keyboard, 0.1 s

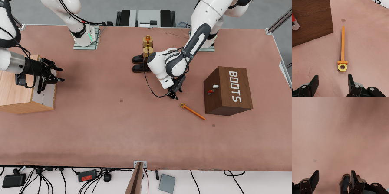R -479 651 355, 44 88 18, -31 -4 95, 66. L 229 837 302, 57 74 -34, -54 2 -84, 60. Camera 936, 0 95 32, 100 0 0

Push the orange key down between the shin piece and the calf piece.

L> d1 f2 s1 x1
